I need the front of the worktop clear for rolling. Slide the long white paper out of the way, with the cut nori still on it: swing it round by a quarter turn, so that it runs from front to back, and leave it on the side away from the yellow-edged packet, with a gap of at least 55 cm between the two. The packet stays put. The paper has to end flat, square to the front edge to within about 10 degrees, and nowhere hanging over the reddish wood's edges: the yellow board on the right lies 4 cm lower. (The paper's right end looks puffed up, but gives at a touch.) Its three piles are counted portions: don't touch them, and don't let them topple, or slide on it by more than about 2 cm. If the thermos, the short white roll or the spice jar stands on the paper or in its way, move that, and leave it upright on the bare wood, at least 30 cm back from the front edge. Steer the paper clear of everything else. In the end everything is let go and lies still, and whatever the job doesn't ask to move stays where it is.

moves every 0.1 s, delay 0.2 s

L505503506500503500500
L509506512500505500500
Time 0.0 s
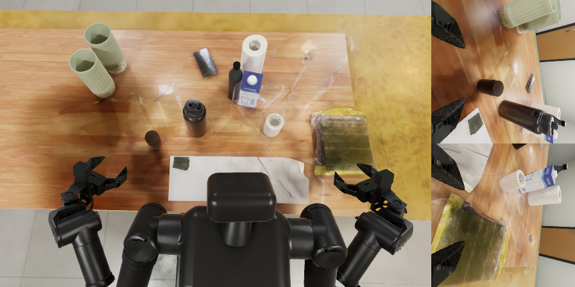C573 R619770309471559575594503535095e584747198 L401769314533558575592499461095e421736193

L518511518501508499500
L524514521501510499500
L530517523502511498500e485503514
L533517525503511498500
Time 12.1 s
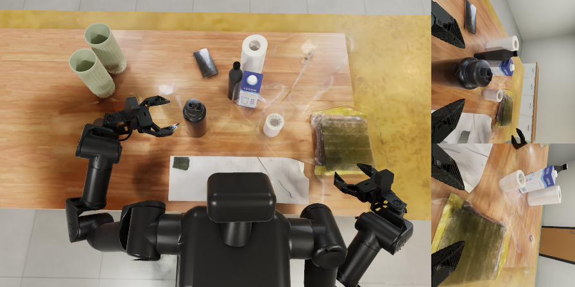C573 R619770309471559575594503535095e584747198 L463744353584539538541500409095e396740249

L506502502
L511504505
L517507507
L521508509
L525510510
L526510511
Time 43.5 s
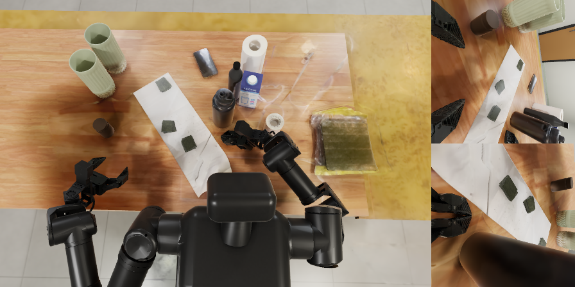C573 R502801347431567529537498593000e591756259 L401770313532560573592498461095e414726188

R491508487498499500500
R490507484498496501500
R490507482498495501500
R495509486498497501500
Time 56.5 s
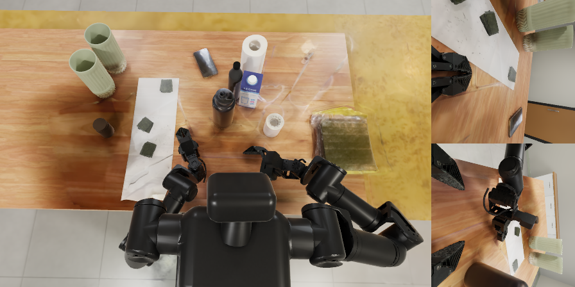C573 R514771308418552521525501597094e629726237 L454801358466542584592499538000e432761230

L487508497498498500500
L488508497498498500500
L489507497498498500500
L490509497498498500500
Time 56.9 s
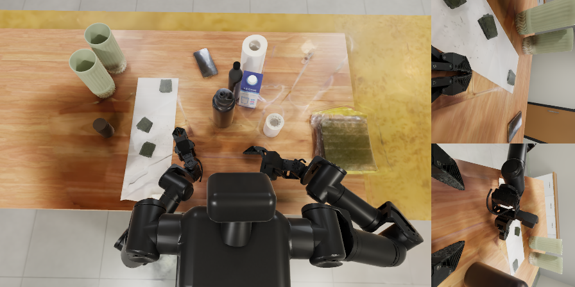C573 R514771308418552521525501597094e629726237 L450801358465542584592499539000e429760230

L490509497498498500500
L491509497497498500500
L491509497497498500500e494499503
L492509497497498500500e494499503
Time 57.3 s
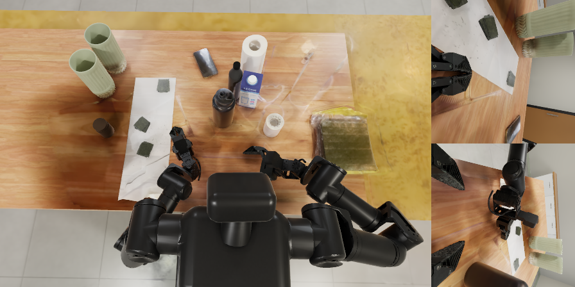C573 R514771308418552521525501597094e629726237 L447801359463542583591499541000e429760231

L493509496
L494509496498499501500
L494509496
L493508496497498500500
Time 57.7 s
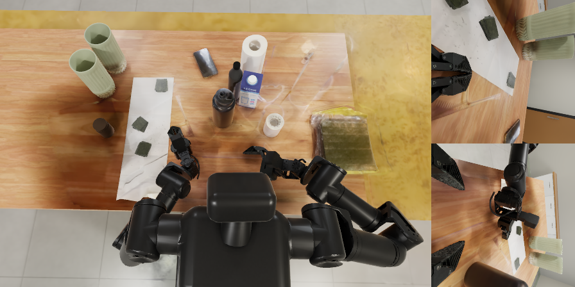C573 R514771308418552521525501597094e629726237 L445801360462542582590499543000e427760232

L493508496497498500500
L493508496
L494508497
L493508497498499500500
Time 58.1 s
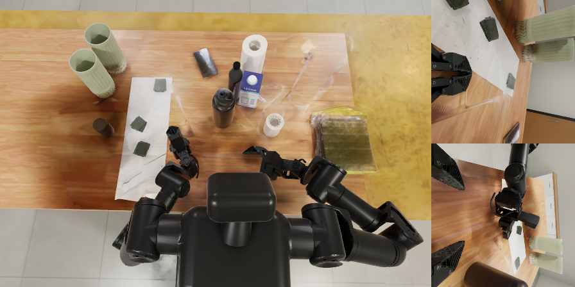C573 R514771308418552521525501597094e629726237 L443801360460542581590499545000e427760232

L494508496
L494508496498498500500
L494508496498498501500
L494508497
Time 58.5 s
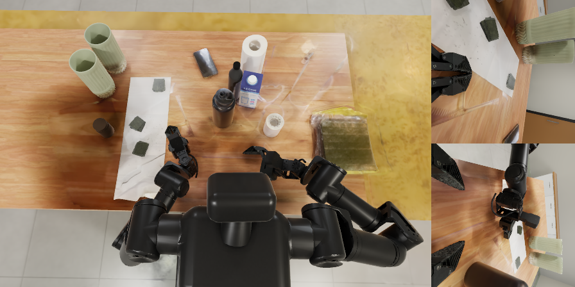C573 R514771308418552521525501597094e629726237 L441801360459542581589499545000e427760232

L495508496e495499502
L497508496
L498508496
L500508496
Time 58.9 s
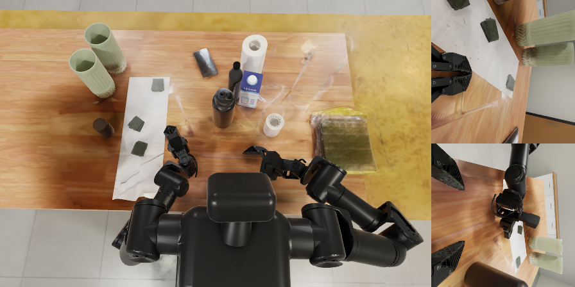C573 R514771308418552521525501597094e629726237 L440801360458542581588499547000e427760233

L500508496
L500508496
L500508496
L500507496
L500507496
L500507496
L500507496
L500507496
L500507498
L500507499
L500508502
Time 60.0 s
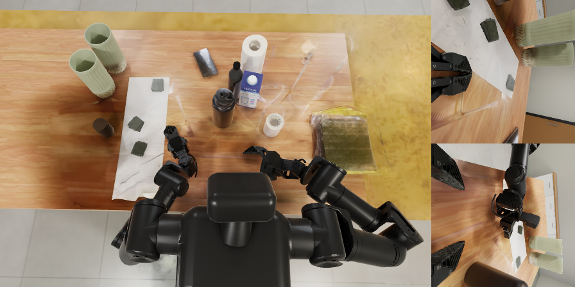C573 R514771308418552521525501597094e629726237 L440801360458542580588499547000e427760233

L500508505
L501508507
L501509508
L501509510
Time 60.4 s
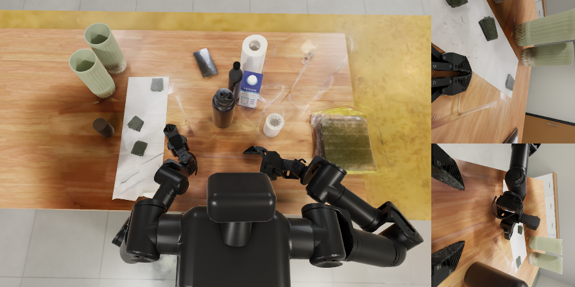C573 R514771308418552521525501597094e629726237 L439801362457541580588500547000e427760235

L501509512497500500500
L501509507497500500500
L501509507
L501509509
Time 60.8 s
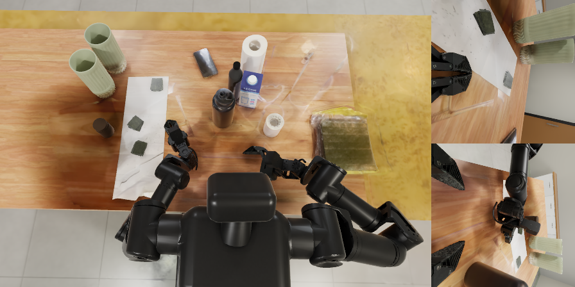C573 R514771308418552521525501597094e629726237 L440801368457541580588500547000e429761239

L501508506
L501507507e496499510
L501507509e497499513
L501508507
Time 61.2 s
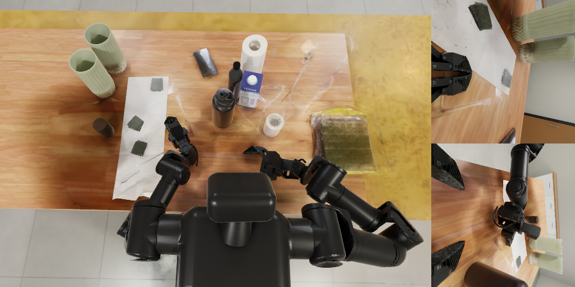C573 R514771308418552521525501597094e629726237 L440801372457542580588500548000e430761243

L501508507
L501509510
L501509507
L501509507
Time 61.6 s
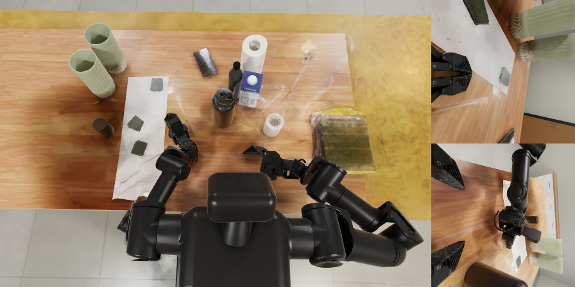C573 R514771308418552521525501597094e629726237 L440801376457542580588500548000e430761248

L501509509
L502509506
L501509507e497498510
L500509509e496497513
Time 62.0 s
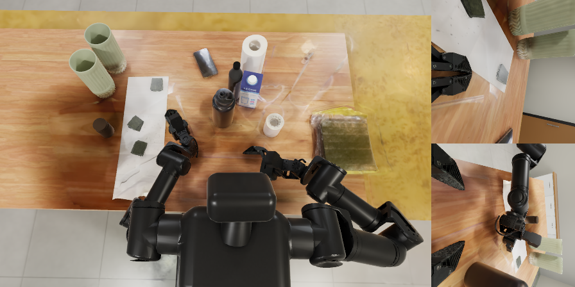C573 R514771308418552521525501597094e629726237 L440801381457541580588500548000e431761252

L500509506
L499509505
L498510507
L498509506
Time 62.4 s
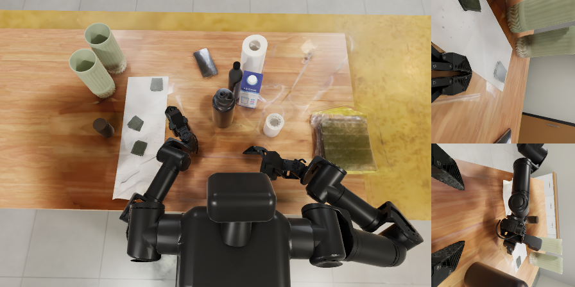C573 R514771308418552521525501597094e629726237 L439801385457542580588500548000e431760256

L497509505
L496509504
L495509504
L495509502
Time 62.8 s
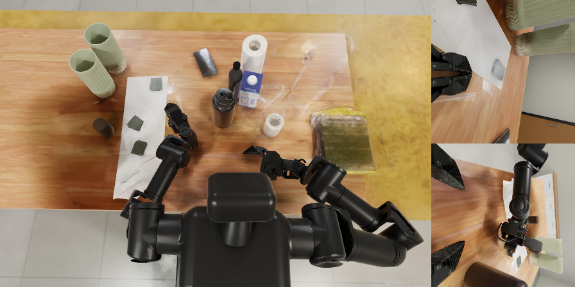C573 R514771308418552521525501597094e629726237 L439801389457541580588500547000e431760259

L495509501e494497505
L495509501e493497505
L495509501
L495509500
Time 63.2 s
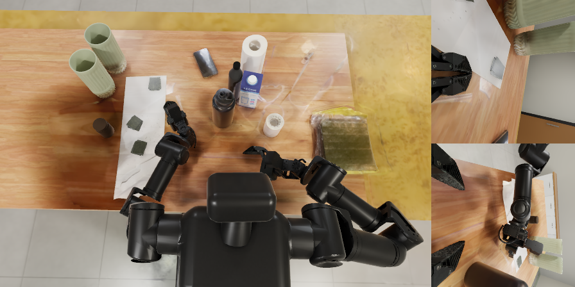C573 R514771308418552521525501597094e629726237 L437801391457542580588499547000e430759261

L496508499
L495509499
L496509498
L495509497
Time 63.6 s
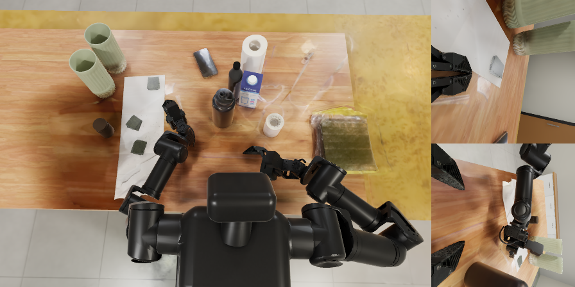C573 R514771308418552521525501597094e629726237 L436801393457542580588500547000e430759263

L495509497
L493509498
L493508498
L493508498
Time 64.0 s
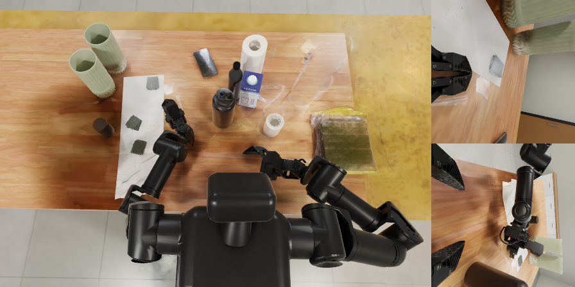C573 R514771308418552521525501597094e629726237 L435801394457542580588500547000e429758263

L494508497
L494508497
L494508497
L493508497
